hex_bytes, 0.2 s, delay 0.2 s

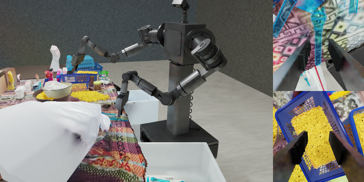R -594 600 2235, -39 91 11, 28 0 96, 37. L -122 768 1599, -17 99 5, 28 0 96, 31. Camera 815, 0 34 94, 100 0 0

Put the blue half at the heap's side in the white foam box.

8008008008008008009E87FA7F184C7F980381CAE3
